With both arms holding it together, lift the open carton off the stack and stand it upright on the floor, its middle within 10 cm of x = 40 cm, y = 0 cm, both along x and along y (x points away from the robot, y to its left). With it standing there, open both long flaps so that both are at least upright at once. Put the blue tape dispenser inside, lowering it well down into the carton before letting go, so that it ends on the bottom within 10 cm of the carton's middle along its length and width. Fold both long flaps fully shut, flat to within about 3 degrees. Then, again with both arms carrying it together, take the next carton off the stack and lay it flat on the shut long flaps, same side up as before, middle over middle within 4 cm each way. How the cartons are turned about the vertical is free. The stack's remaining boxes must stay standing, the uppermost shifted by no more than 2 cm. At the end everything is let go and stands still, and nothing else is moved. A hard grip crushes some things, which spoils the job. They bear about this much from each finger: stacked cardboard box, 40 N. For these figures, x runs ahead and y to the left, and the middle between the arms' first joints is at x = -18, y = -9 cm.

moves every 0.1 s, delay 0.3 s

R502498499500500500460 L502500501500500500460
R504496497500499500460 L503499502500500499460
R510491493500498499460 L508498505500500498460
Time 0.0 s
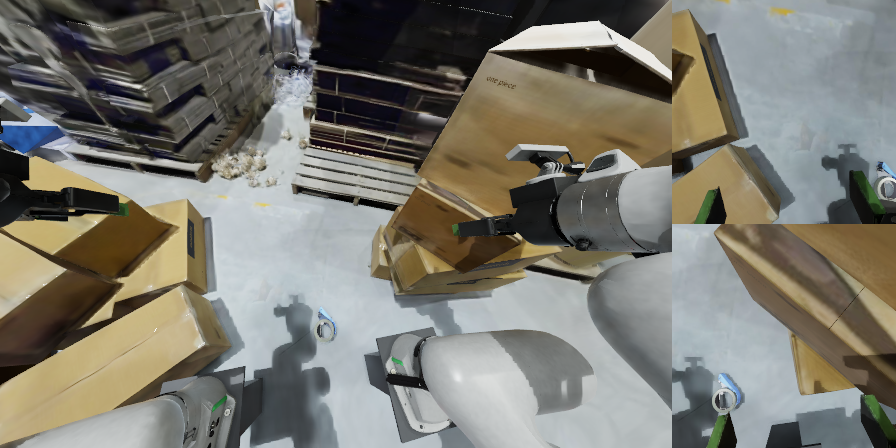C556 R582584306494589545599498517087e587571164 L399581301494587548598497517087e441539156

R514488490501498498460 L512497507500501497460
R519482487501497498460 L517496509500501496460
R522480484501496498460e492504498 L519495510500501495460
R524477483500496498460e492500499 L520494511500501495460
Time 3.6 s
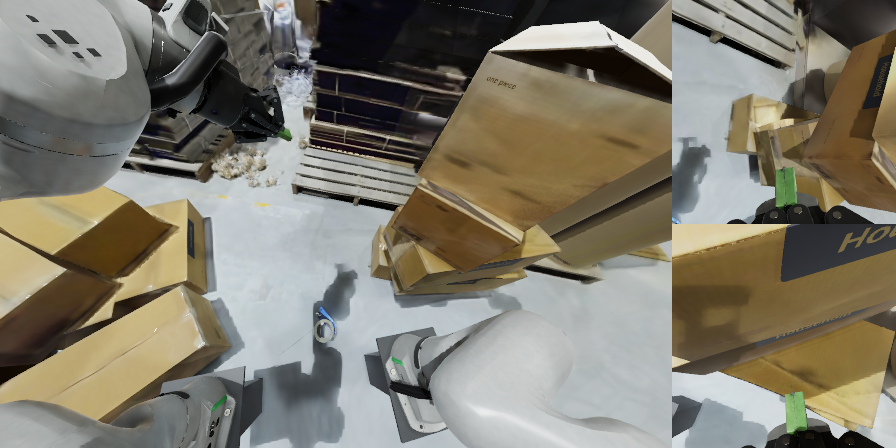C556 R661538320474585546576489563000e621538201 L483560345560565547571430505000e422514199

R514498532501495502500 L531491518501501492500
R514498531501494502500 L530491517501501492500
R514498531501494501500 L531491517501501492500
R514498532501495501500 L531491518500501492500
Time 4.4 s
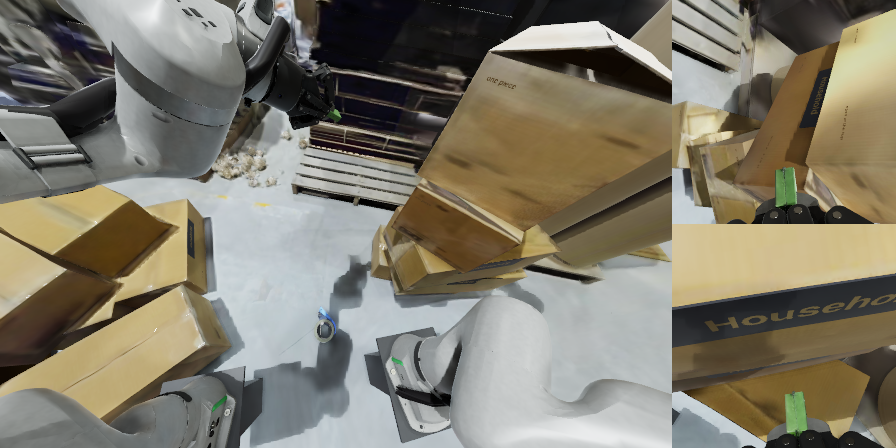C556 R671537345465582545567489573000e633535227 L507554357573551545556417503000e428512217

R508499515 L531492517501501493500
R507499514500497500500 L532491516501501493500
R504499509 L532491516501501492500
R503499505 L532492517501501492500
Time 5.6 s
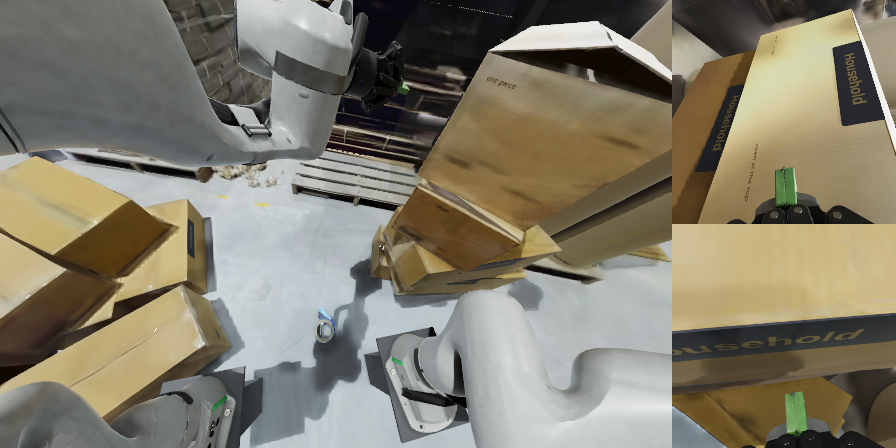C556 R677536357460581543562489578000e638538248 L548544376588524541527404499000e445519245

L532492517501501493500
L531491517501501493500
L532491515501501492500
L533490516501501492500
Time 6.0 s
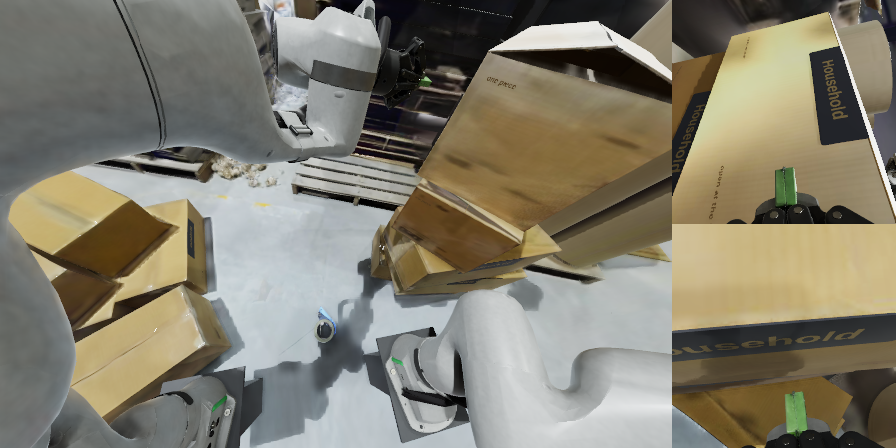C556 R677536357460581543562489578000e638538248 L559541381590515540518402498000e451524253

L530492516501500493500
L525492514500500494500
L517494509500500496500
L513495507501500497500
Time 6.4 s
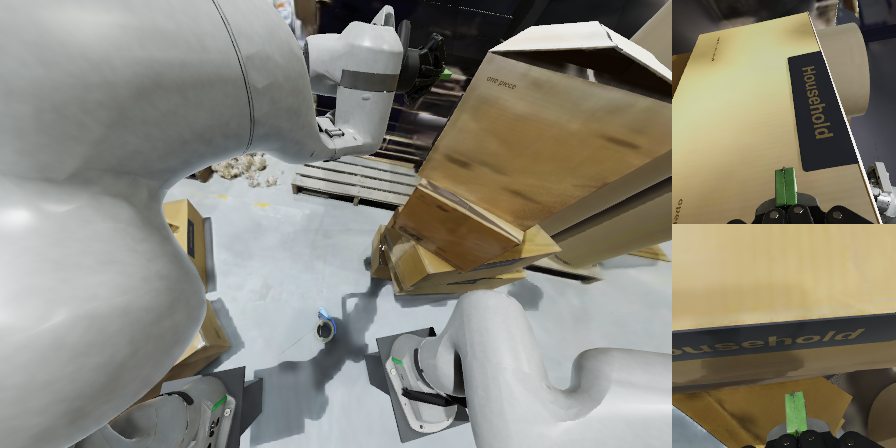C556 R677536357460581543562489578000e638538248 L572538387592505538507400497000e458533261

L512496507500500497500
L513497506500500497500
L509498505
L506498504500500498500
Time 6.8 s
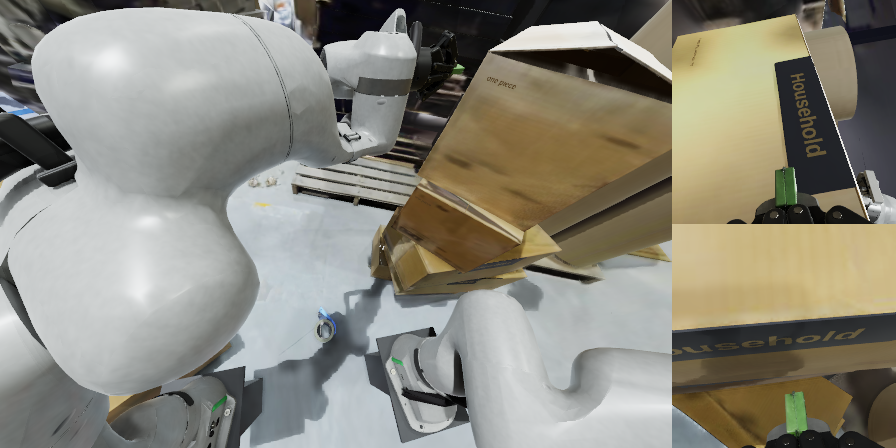C556 R677536357460581543562489578000e638538248 L579536390593500538502400496000e463541267

L506497503
L507498504
L507498504500500499500
L505498504
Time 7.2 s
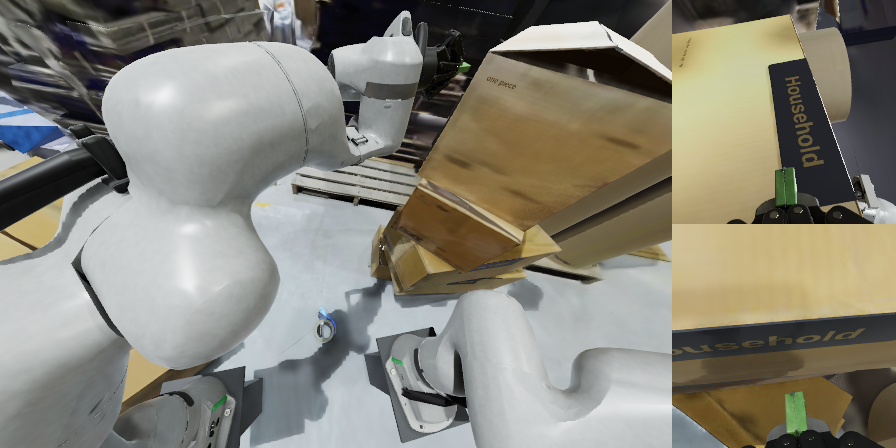C556 R677536357460581543562489578000e638538248 L583535392593497537498400496000e467546270

L505499503500500499500
L503500501
hold
hold
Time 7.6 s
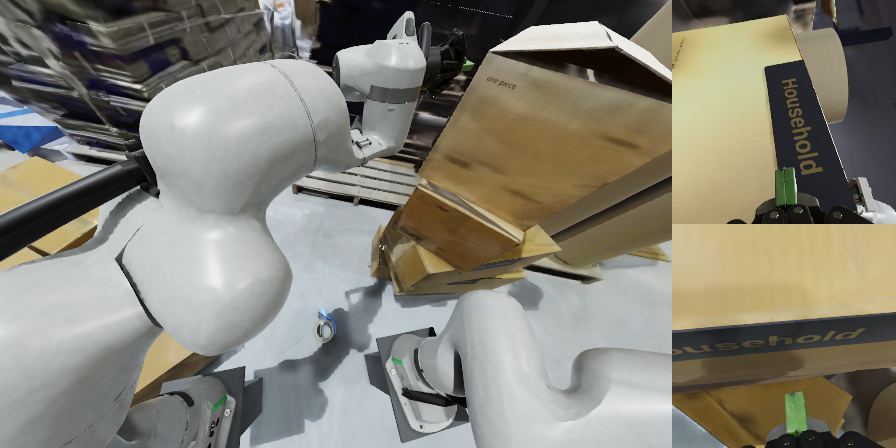C556 R677536357460581543562489578000e638538248 L585535393593496537497400496000e469549271

hold
R497499501 L502499498
R494499502 L505499496
R487499505500501501500 L511500492500501500500
R483500507 L514500489
R483500507500502500500 L514500491
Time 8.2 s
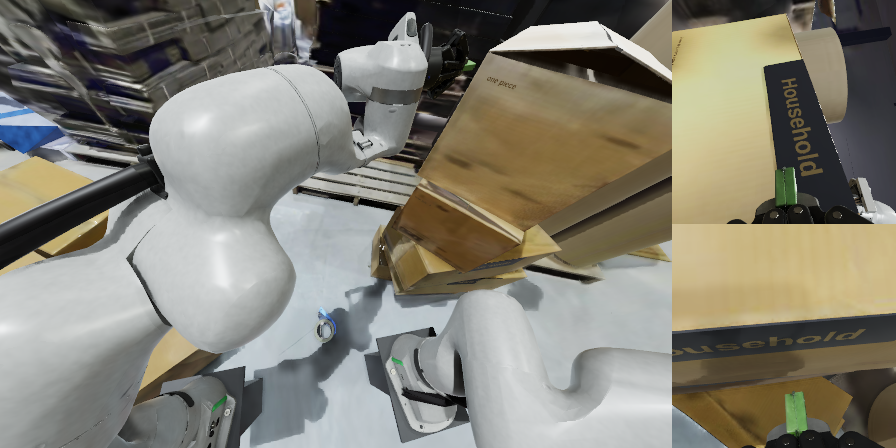C556 R676536358460581543561489578000e638538248 L586534393593496537497400496000e469550271

R486500506 L513499493500501500500
R487499505 L512500495
R488500504 L510500496
R491498503 L508498497
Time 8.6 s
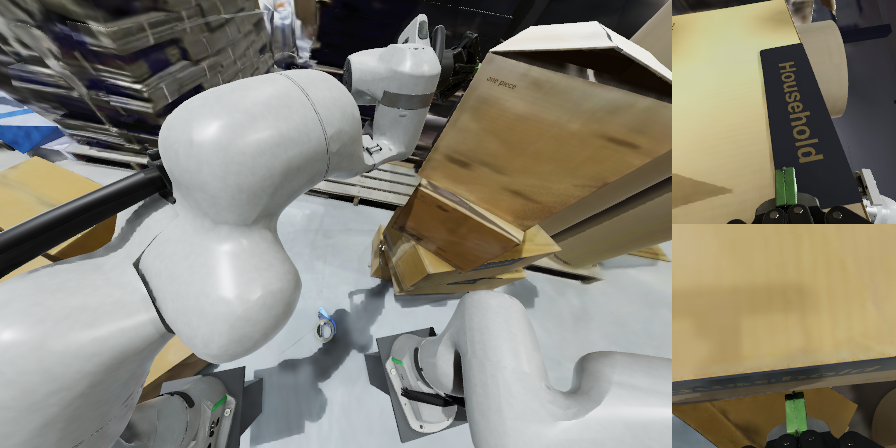C556 R671536360461581543563489577000e637537245 L591534389593496536497400496000e471551270

R490497503 L510496495
R488494501 L508494493
R487491500 L506492490
R481491493 L501493482
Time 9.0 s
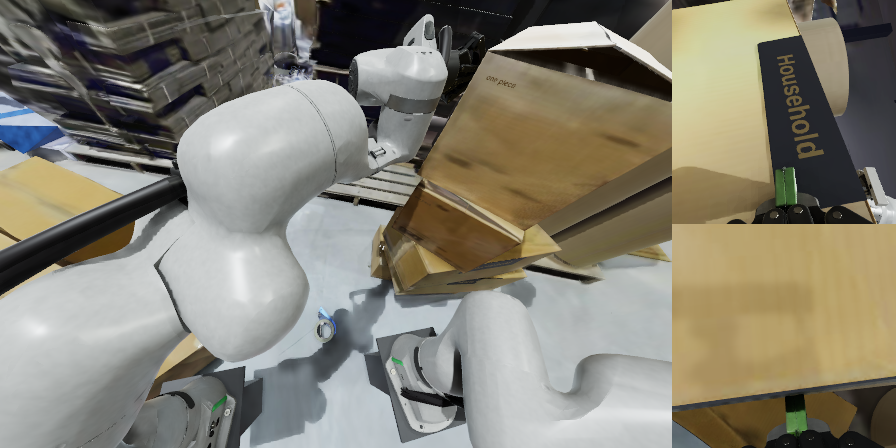C556 R669536361462581544563488577000e636536244 L594534389593496536497400496000e473553270

R477493489 L496495477
R473496484 L492498472
R472497484 L491499471
R472497484 L490500471
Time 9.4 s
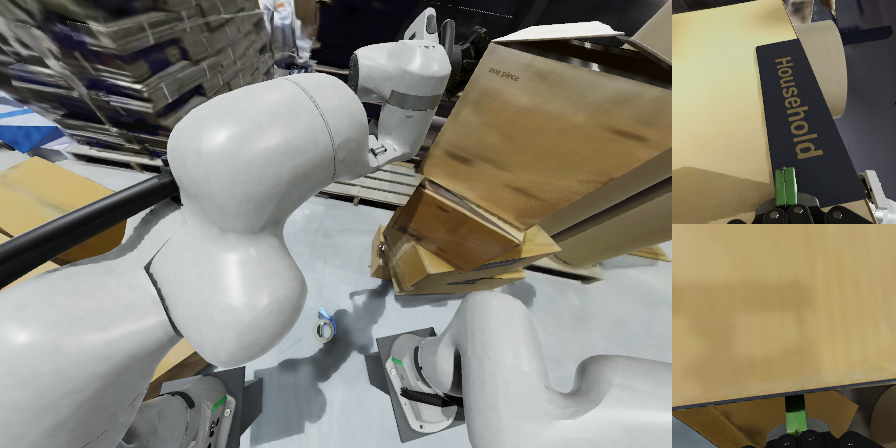C556 R667534359462582543563489577000e635535242 L592532387593496537497400496000e472550269

R472497483 L491499471
R474497485 L492499472
R476497488 L494498476
R479497492 L497499479
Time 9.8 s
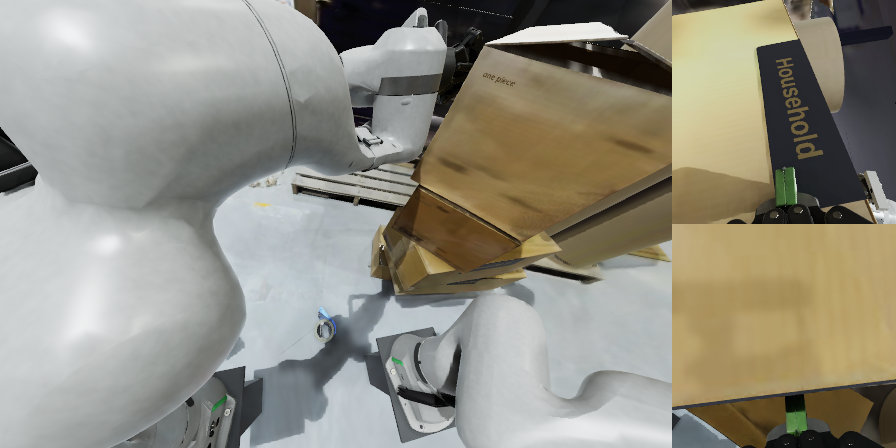C556 R660534351463582543563489577000e633534231 L585532379593496537497400496000e463536262

R483497497 L502498486
R484498498 L503499487
R484498498 L503499487
R483498496 L502499485
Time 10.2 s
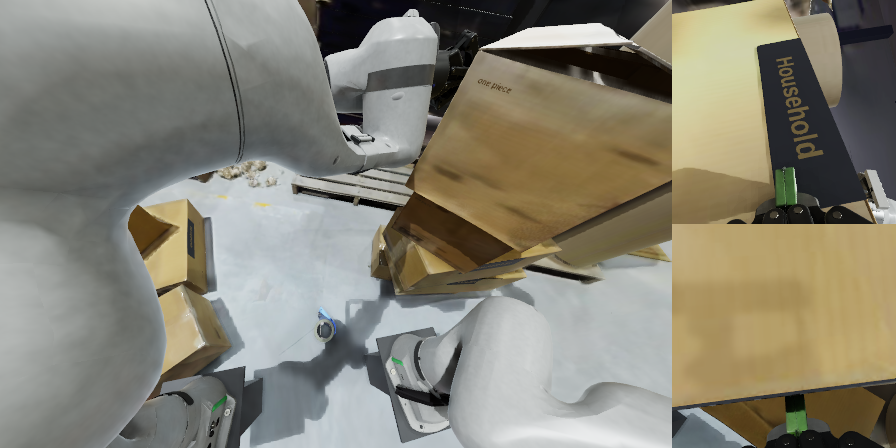C556 R655534345462582543563489577000e631534223 L581532373593496537498400496000e457529256

R484498497 L503498485
R486500500 L504501488
R487502502 L506503490
R488502502 L507502491
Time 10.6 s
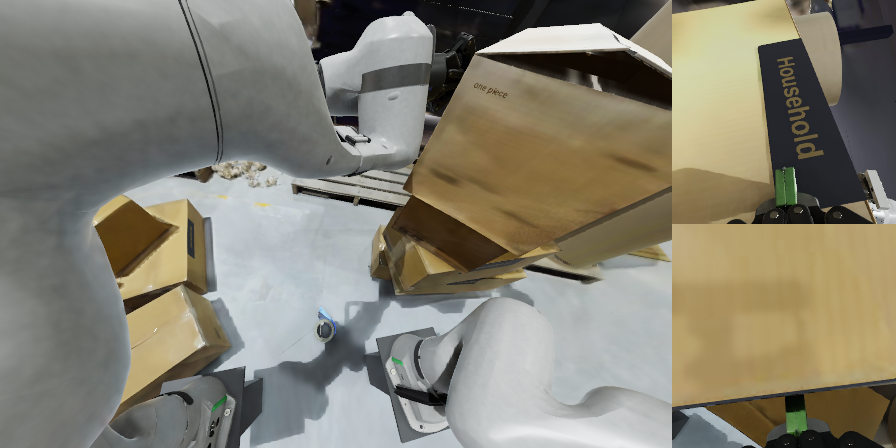C556 R654535343462582543563488577000e631535220 L579532370593496537498400497000e456527254

R488501502 L507501492
R488501503 L507500492
R488500503 L507500493
R489500503 L508500492
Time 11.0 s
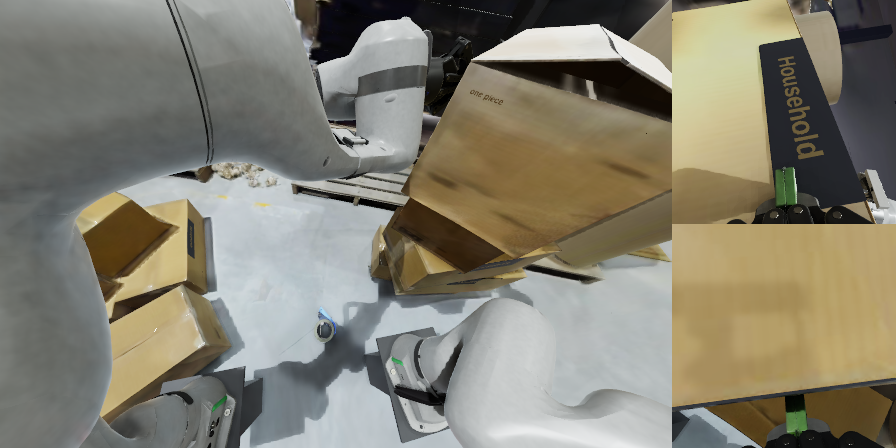C556 R653536342462582544563488576000e631536218 L578534369593496537497400496000e455526253

R489500503 L508500492
R489500503 L508500492
R489500503 L508500492
R489500503 L508500492
R489500503 L508500492
R489500503 L508500492
R489500503 L508500492
R489500503 L508500492
R489500503 L508500493
R489500503 L508500493
R491500502 L506500493
R493500501 L504500494
R497500499 L499500497
R502501497 L494500500
R506501497 L495500506
R509501497 L498500511
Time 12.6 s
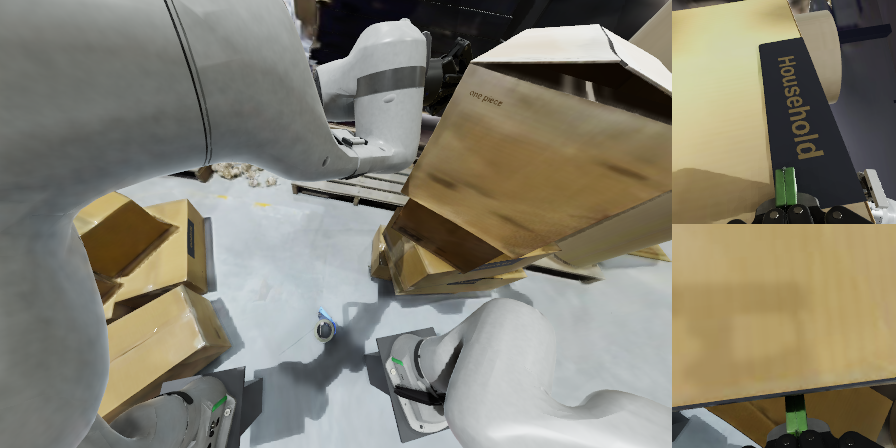C556 R653536342462581544563488577000e631536218 L578534369593496536497400496000e454526253

R506500499 L509501517
R503500501 L516501522
R502500503 L521500525
R502501503 L521499525
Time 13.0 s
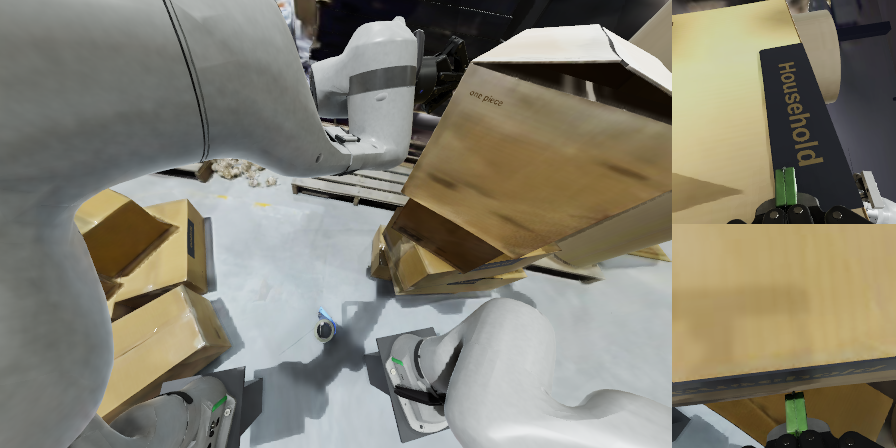C556 R655536341461581544563489577000e631536218 L576534372593496535497400496000e455527255

R500501503500501500500 L519498520
R498501503 L517499516
R495501505 L514499507
R492501506 L512499501
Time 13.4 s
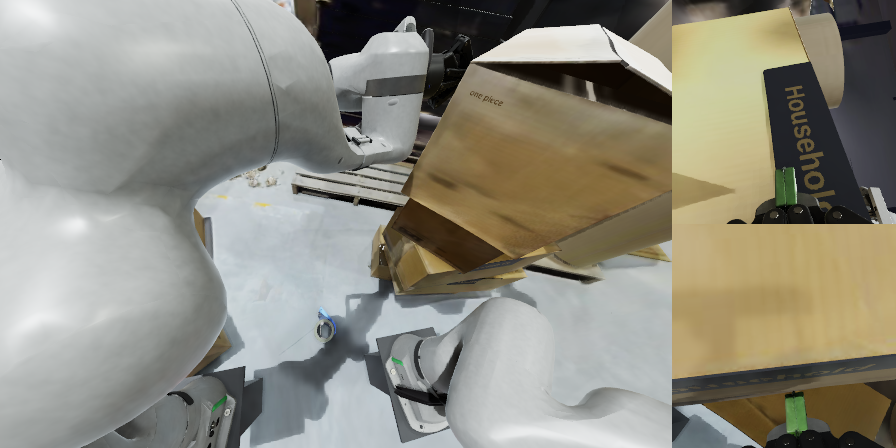C556 R656536342461581544563489577000e632536219 L584534381594496535497400496000e462536263

R490500507 L509499496
R490500506 L509499495
R492500505 L507500496
R491501505 L509500494
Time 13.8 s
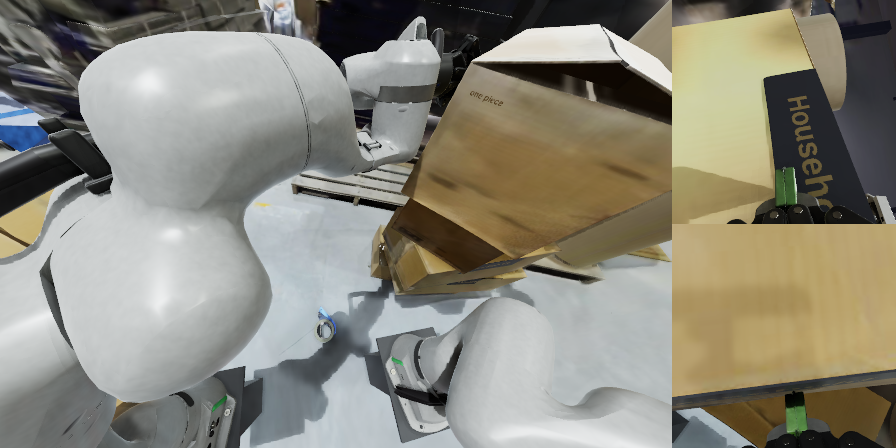C556 R655536343461581544563489577000e632536219 L589534383594496535497400496000e466542266

R490498504 L508497494
R490495504 L508494493
R490486504 L508486493
R490479504 L508478493
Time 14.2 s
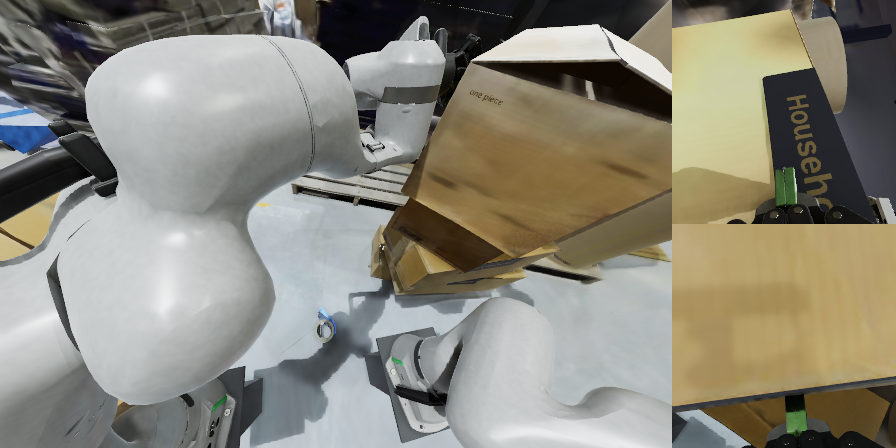C556 R654536344462581544564488576000e631535220 L590534383593496537497400496000e467543266

R491474504 L508475493
R491476504 L508477493
R491482505 L509484493
R491487505 L508488493
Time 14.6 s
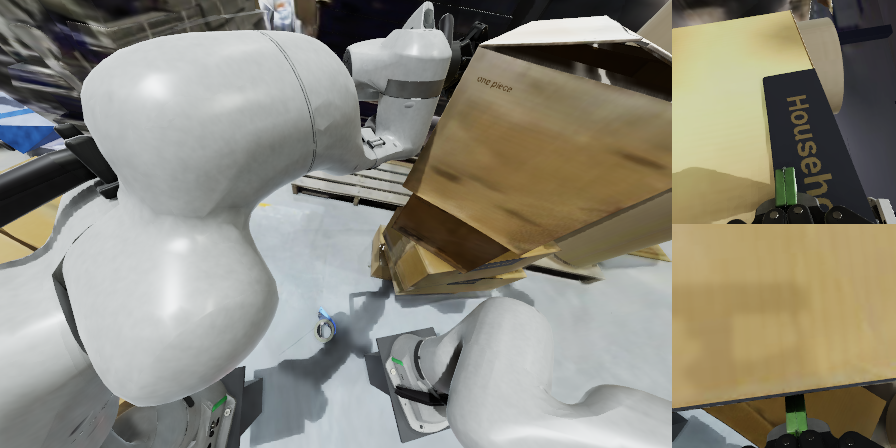C556 R654530344463582544564488576000e631534222 L589528383593496537497400496000e468543266

R491493505 L508495493
R491495504 L508496493500503499500
R491496504 L508497493500503499500
R491497505 L508497493
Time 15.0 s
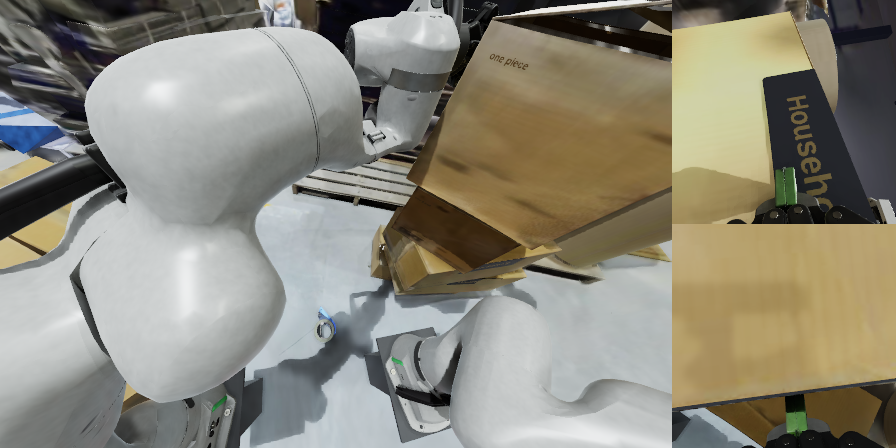C556 R654526344462582544564488576000e630533226 L590524384593496537497400496000e469544266

R491497505 L507497492
R491497505 L507496492
R491496504 L507497492
R491496504 L507497492
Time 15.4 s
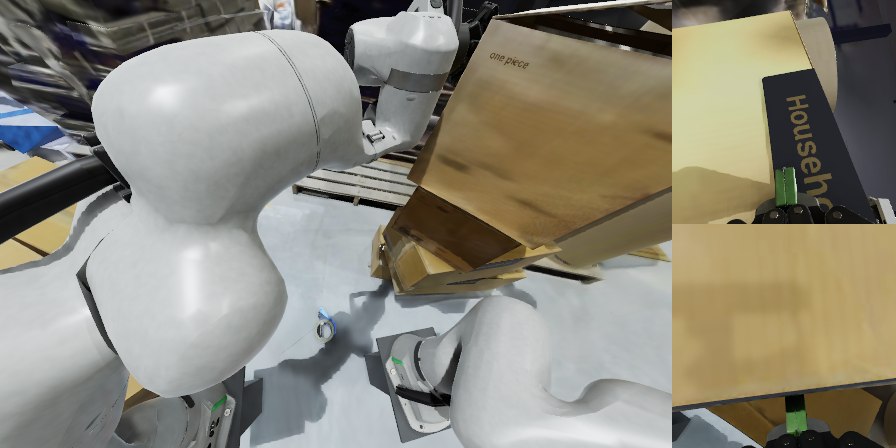C556 R654526344462581544564488576000e630532226 L590524384593496536497400497000e469544267

R491496504 L507497492
R491496504 L507497492
R490496504 L507497492
R490496504 L507497492
R491496504 L507497492
R489496505 L506496492
R487496506 L504496493
R481496508 L499496495
R476496510 L494496496
R466495514 L484495498
R459495516500500501500 L477495500
R462495515 L480495499
R463496515 L482496499
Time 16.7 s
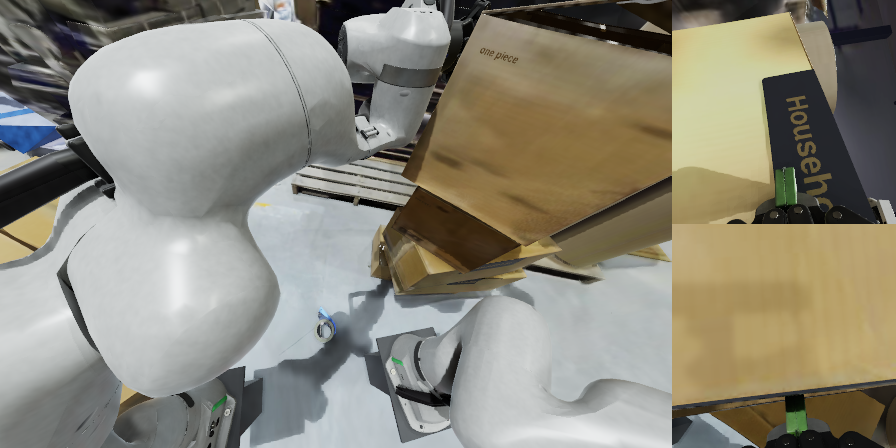C556 R650525346462582544564489576000e629532226 L585523386593496536497400497000e467543266

R462495515501499501500 L481496499
R457495517 L476495501
R456495518 L474494501
R458495517 L476495501
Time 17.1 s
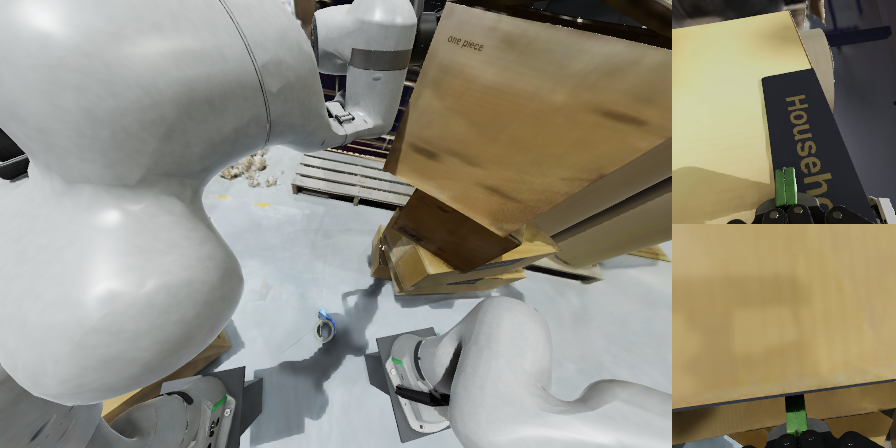C556 R638524350463582543563489577000e627530226 L573523390593496537497400497000e460537266

R458495516500499502500 L477496501
R458495516 L477494501
R457495517 L476494502500502500500
R458495517500499501500 L477495502
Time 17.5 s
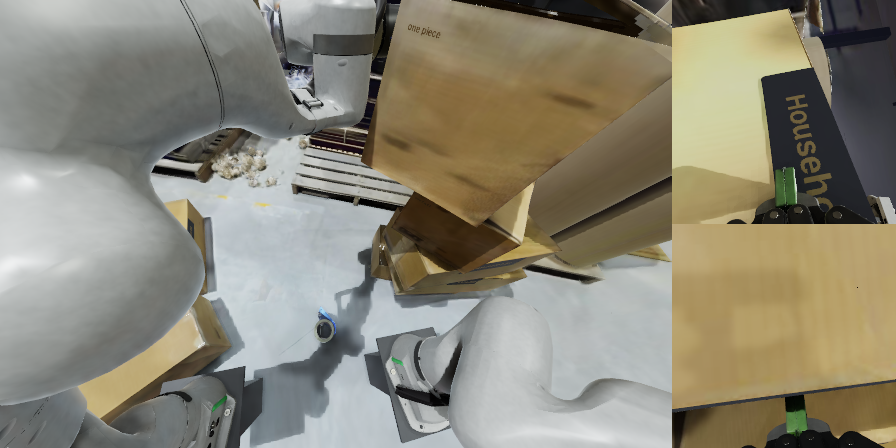C556 R624523356463583542563488577000e624528227 L559522394593496536497400497000e453533265

R458495516 L477495501
R457494517 L476495502
R457494516 L476495502
R457496516 L477495502
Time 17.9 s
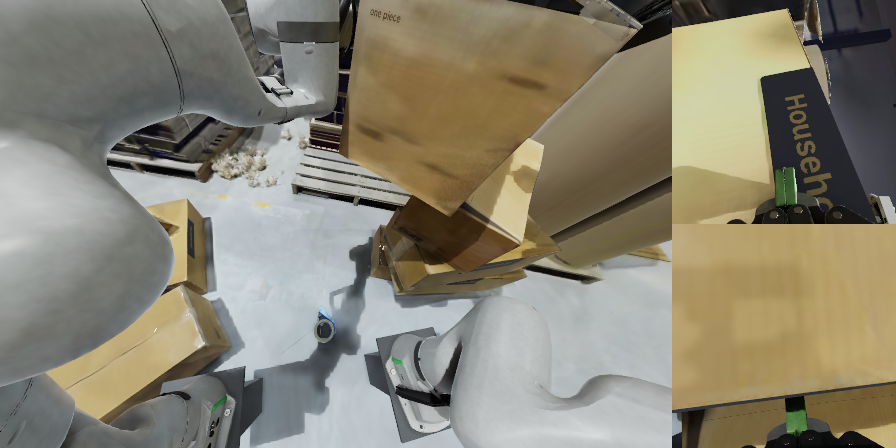C556 R611522361464584541562489578000e621525229 L546521399593496537497400497000e448531265

R458496517500499501500 L477495502
R458496517 L477494502
R457496516 L477495502
R457496515 L478496503
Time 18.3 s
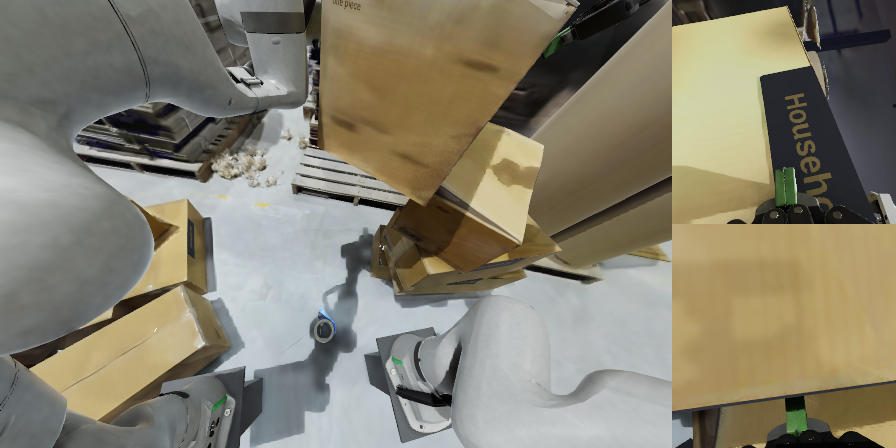C556 R597521366464584540561489578000e618523233 L532520404593496537497400497000e443530266

R459497514 L480497502500502500500
R460504514500500501500 L480503501499502501500
R459510512 L480508500498503501500
R464510509 L486509497498503501500
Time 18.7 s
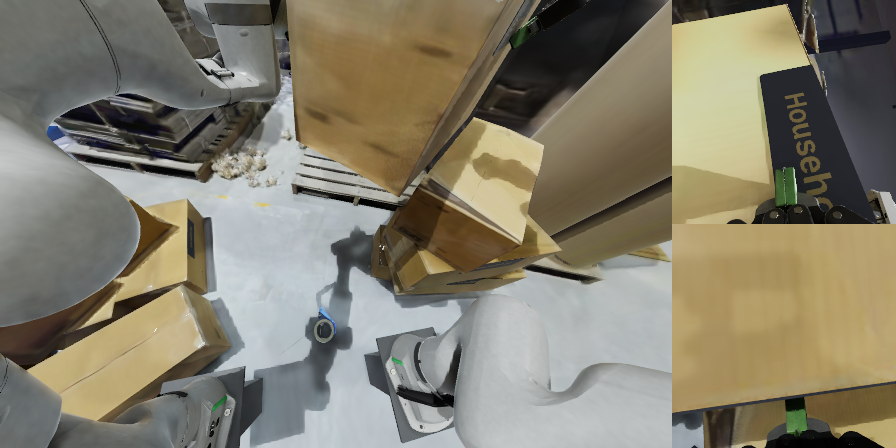C556 R584521371464584540561489579000e613520237 L518519408593497537497400497000e438530267

R469516505 L490514494498503501500
R472523502500500501500 L494521492497503502500
R471527501 L493525490497503502500
R470526501 L491524489497503502500
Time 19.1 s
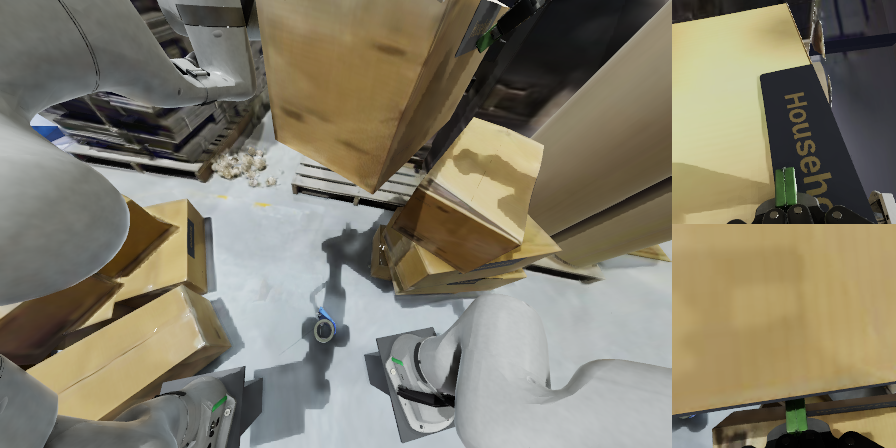C556 R572525374465585539560489579000e610518239 L506524411593499538499400500000e434530268

R472526500 L494524489497503502500
R472528498501501502500 L495526488497504502500
R471529500 L494526490497504502500
R471529500501501501500 L493526490497503502500
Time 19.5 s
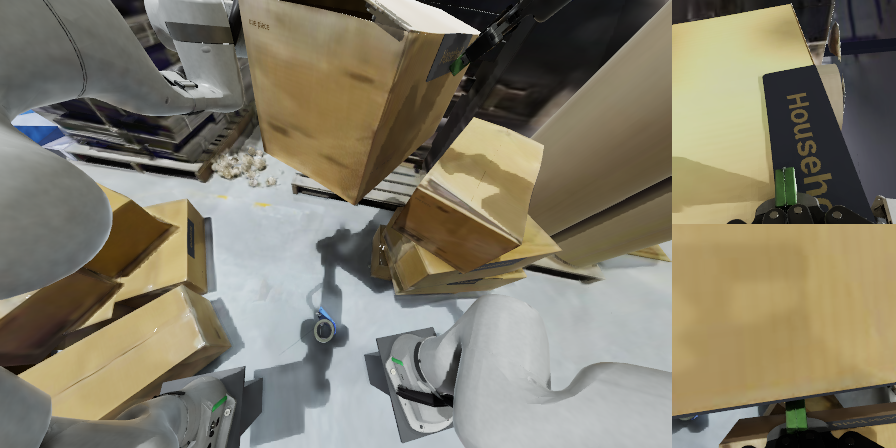C556 R564537373466586537560489579000e611519236 L497537410593505537504400506000e432529266

R472528500 L494525489497503502500
R472528499501501501500 L495525489497503502500
R471527499 L494525489497504503500
R471528499 L495525489497504502500
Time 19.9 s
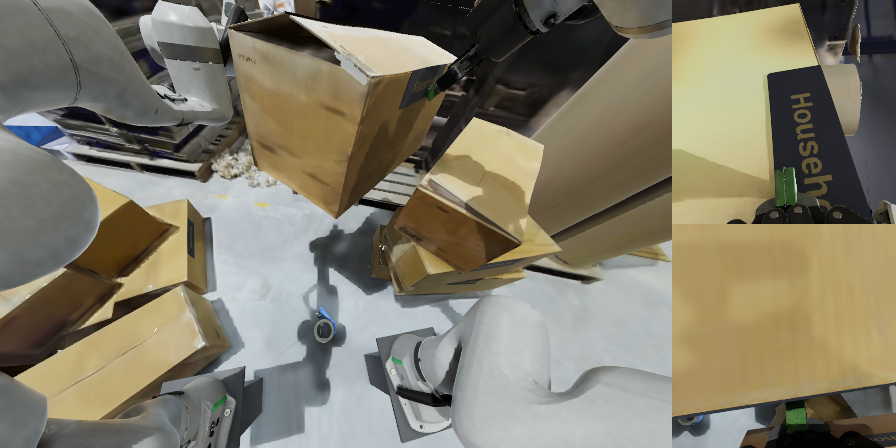C556 R557549372467587537560489579000e612519234 L490548409592510537507401510000e430529266

R472528500501501501500 L495526489497504502500
R472528500 L495527490497503502500
R472527501 L495526490496503502500
R472528501501501502500 L495525490496504501500
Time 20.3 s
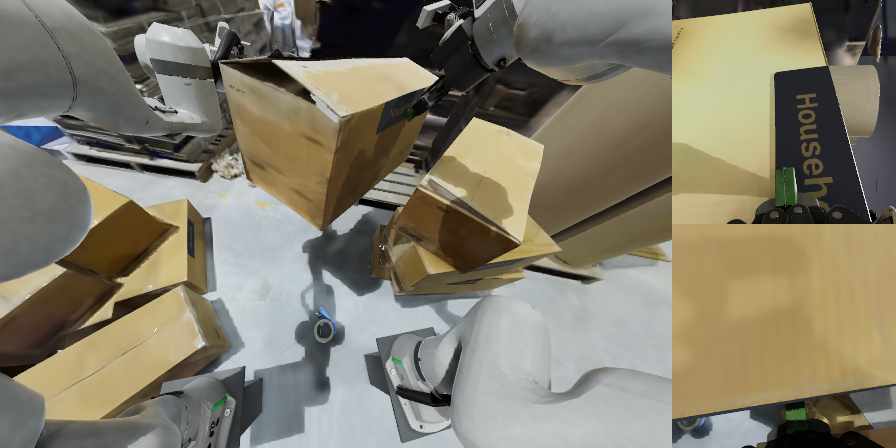C556 R549561371467587537561489579000e611519233 L483560408592516536511402515000e428529266

R472528500 L496526490496504502500
R471527500501501501500 L496526491497504502500
R471527500 L495526490497504502500
R471527500501502501500 L495526490496504501500
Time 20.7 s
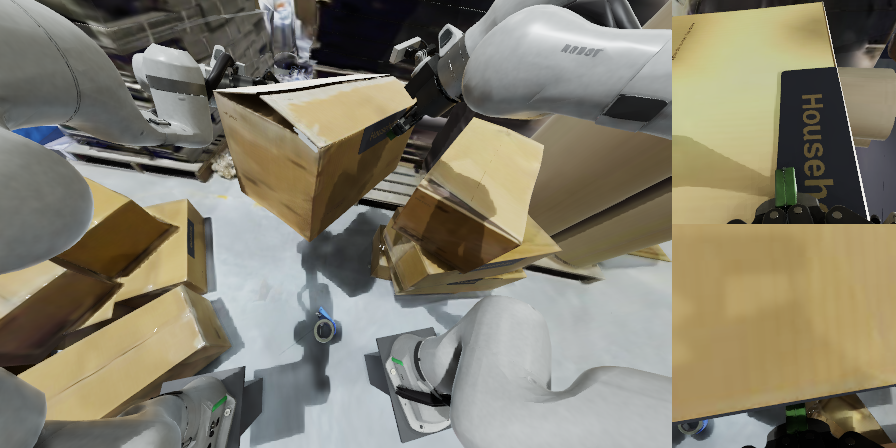C556 R541575369469588536561489579000e608518235 L474574407591522534516404521000e425531268

R471526500 L496526490496504501500
R472526500 L496526490497504501500
R472526501501501502500 L496527490497504502500
R472526501 L496526490496504502500
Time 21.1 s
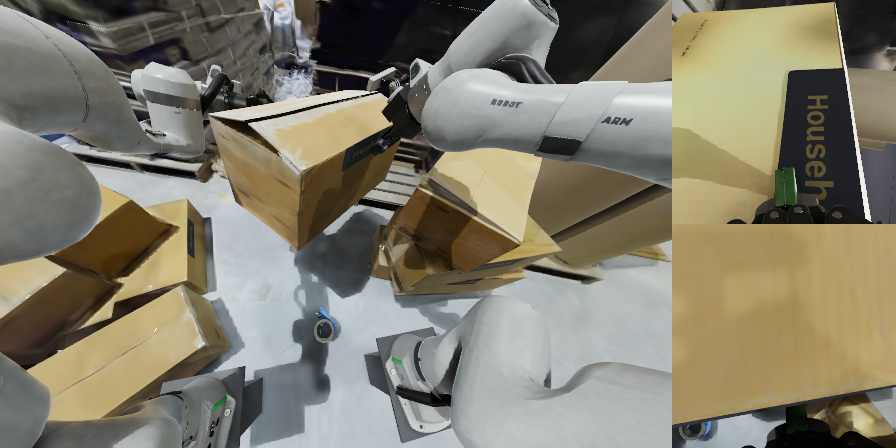C556 R533588368470589536562489578000e604516238 L467586406590528533520405526000e423533270

R471527500 L496525491496503501500
R472526500501501502500 L497525490496504501500
R472526499 L498527490496504501500
R473525499501502501500 L498527489496504502500
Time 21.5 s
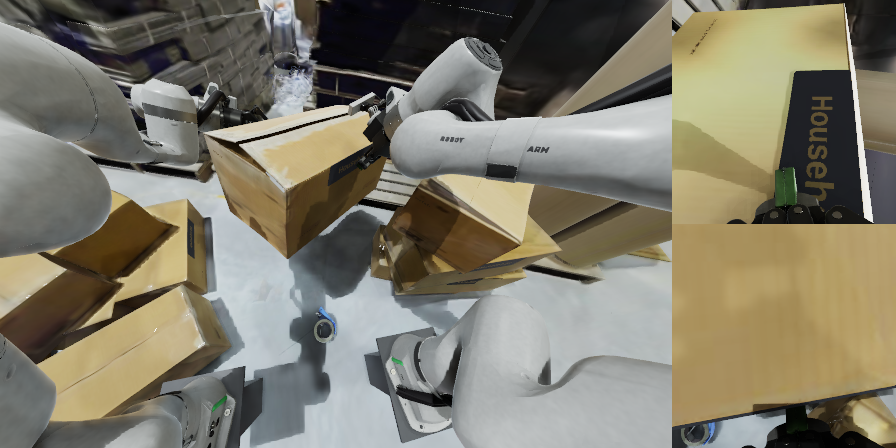C556 R526598367471589535562490578000e599514242 L460597405589533531524407530000e421535273

R473525498502502501500 L499526489497504501500
R474525497501502501500 L500525488497504501500
R475524496501503502500 L501526487496504501500
R476524495502503502500 L502527486496505502500
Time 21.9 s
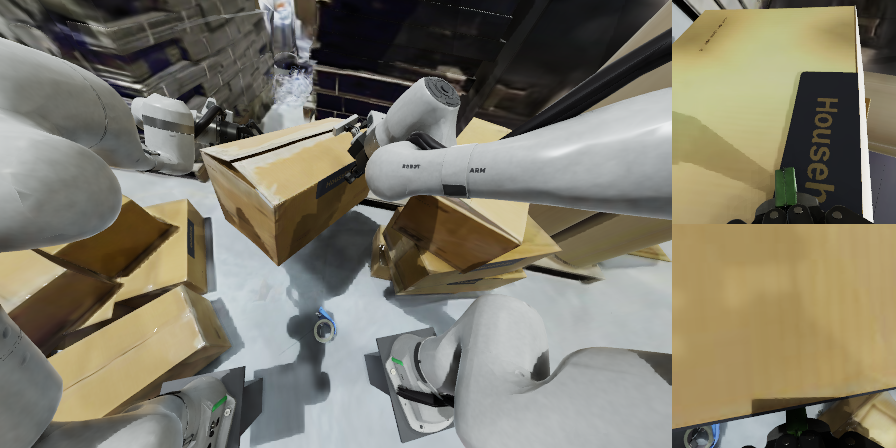C556 R519611365472590534562490577000e592513247 L453610403588538529528410534000e419538276

R476524494502503502500 L504526486497505501500
R476524494502503502500 L504527486497504501500
R476523494502503501500 L503527485496504501500
R476523494502503502500 L503526485496504502500
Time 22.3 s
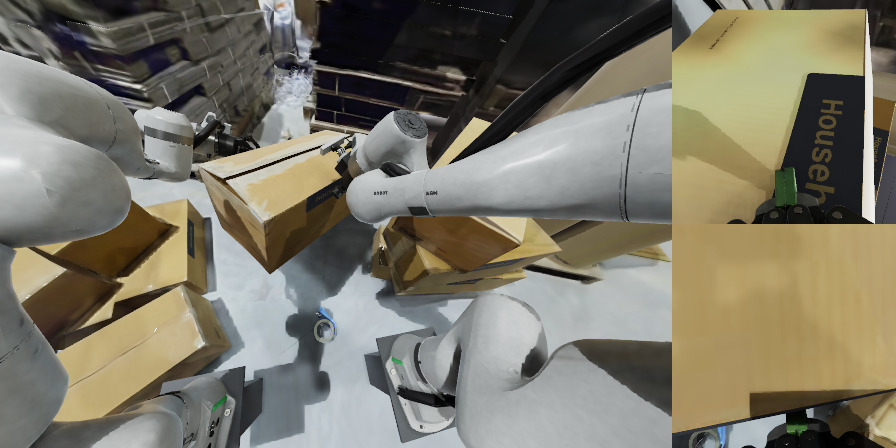C556 R512625360474590534565490576000e582512252 L447623401586544526533413538000e418542278

R477524495502503502500 L504526485497505501500
R477523496502503502500 L503528486497504502500
R476522496502503501500 L503528486497504501500
R476522496502503501500 L503527486497504501500
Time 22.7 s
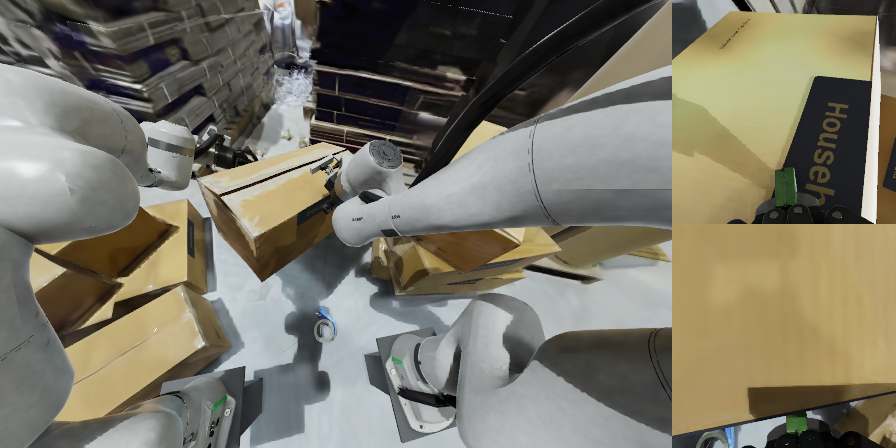C556 R506636356476591534567490574000e574513256 L442634398584548524537416541000e417545281

R476523497502503502500 L503527485496504501500
R476522497502503502500 L502527485496504502500
R476523497502503502500 L503527486497505502500
R476522498502503502500 L503528486497505501500
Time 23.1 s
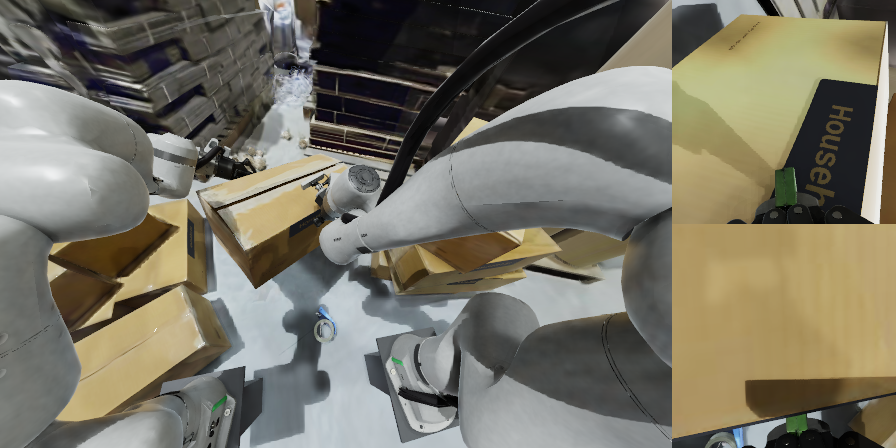C556 R500649351479592534569490572000e562515261 L438646395582553522541420543000e416549283

R477522499502503502500 L503528486496504501500
R476523499502503502500 L502528486497504501500
R476523499502503502500 L502527486497504502500
R476523499502503502500 L502527486496504501500
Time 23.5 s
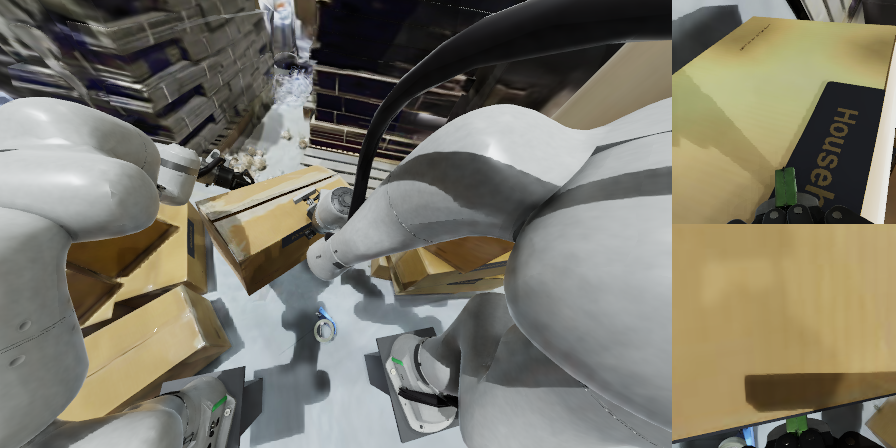C556 R494661345480592533571490570000e549520265 L433659392579558518546424545000e415553286

R476523499502503502500 L502529486496504502500
R476523500502503502500 L502529486497504502500
R476523500502503502500 L502528486497503502500
R476523500502503502500 L502528485497503501500
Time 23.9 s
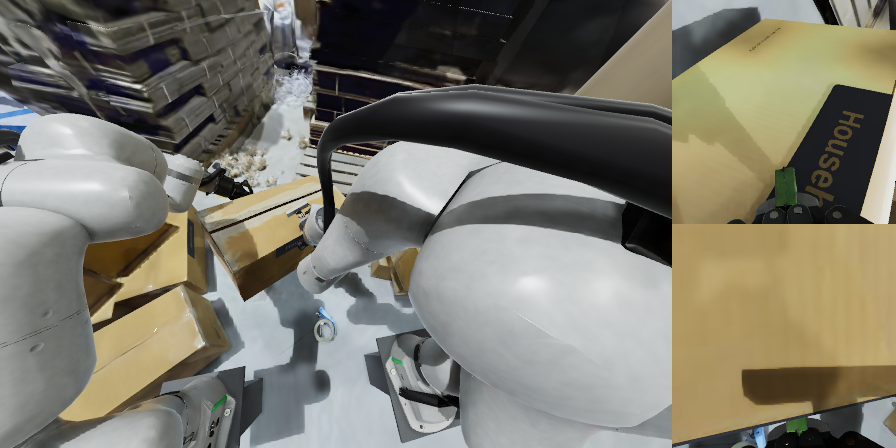C556 R488674341482593533573490567000e537527267 L428671389576563515551428547000e414558288

R475523500503503502500 L501529486497504501500
R476523500502503502500 L502529485496504501500
R477524502503503502500 L503530486496504501500
R479525504502502502500 L503530487497503501500
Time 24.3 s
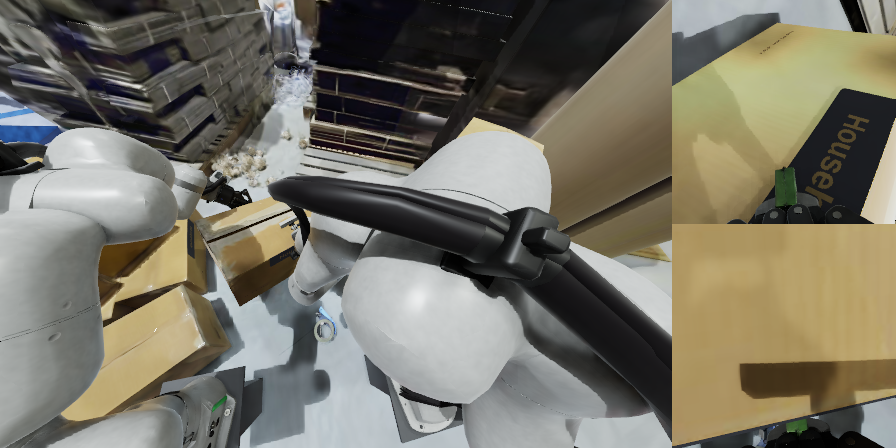C556 R482686336485593533575490565000e526536268 L423683386572568513556432548000e413564291

R480524505503502502500 L504529488497503501500
R482526506503502501500 L506532488498503500500
R485527508504502501500 L509533490498503500500
R486526509504501501500 L509533490
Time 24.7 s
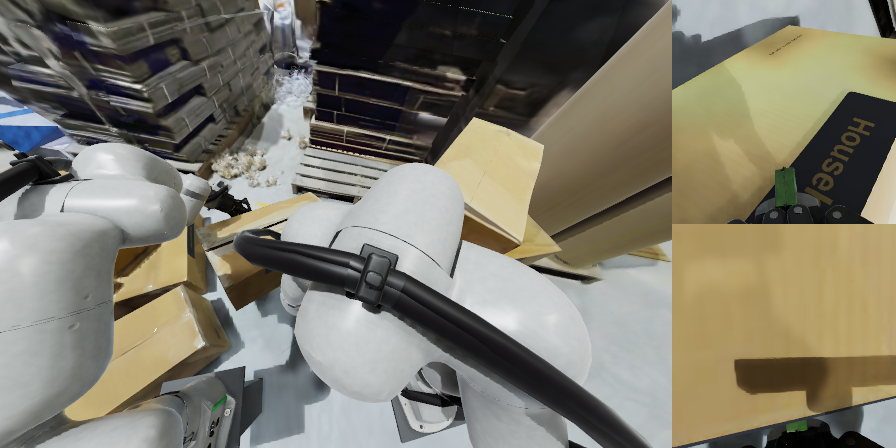C556 R477698332487594533577489563000e516546267 L419696384568572510560436549000e412571293

R489527512505501501500 L511532492498502499500
R490527513505501501500 L512532493
R491528513505501500500 L514534494499501498500
R492529513505500500500 L514536493
